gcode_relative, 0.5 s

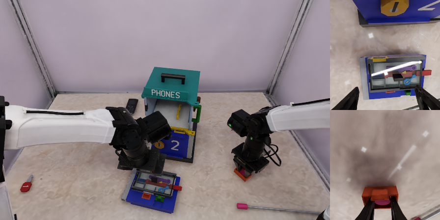R 244 -268 21, -2 0 -100, -84 -55 2, 25. L 216 69 93, 23 -12 -97, -25 -97 6, 87. Camera -174 19 664, 76 -2 -65, -2 -100 0

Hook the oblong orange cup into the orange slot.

T1 G91 G1 X17.9 Y-48.5 Z2.2 A-0.2 B-0.1 C-0.1 S20.8
T2 G91 G1 X0.0 Y0.0 Z0.0 A0.0 B0.0 C0.0 S86.9
